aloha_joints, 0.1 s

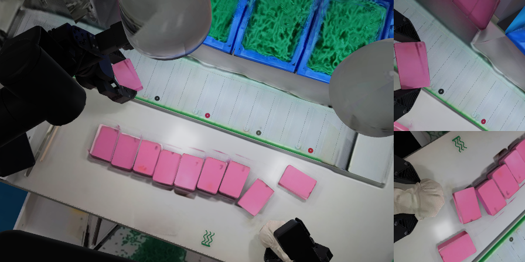R joints -13 -91 62 -140 -56 33 -12, 218 -245 30, 25 31 -92, 80 -61 2, 46. L joints -22 31 -37 -114 -23 81 -62, 432 164 38, 21 -28 -93, -79 -61 0, 70. Camera 173 -80 998, 20 7 -98, 33 -94 0
[-0.379, 0.546, -0.650, -1.983, -0.403, 1.413, -1.078, 0.65, -0.221, -1.581, 1.086, -2.450, -0.984, 0.576, -0.211, 0.42]

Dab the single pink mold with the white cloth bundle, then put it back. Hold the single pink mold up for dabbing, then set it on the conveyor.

[-0.437, 0.526, -0.677, -1.895, -0.406, 1.417, -1.080, 0.27, -0.207, -1.557, 1.100, -2.423, -0.962, 0.566, -0.208, 0.32]
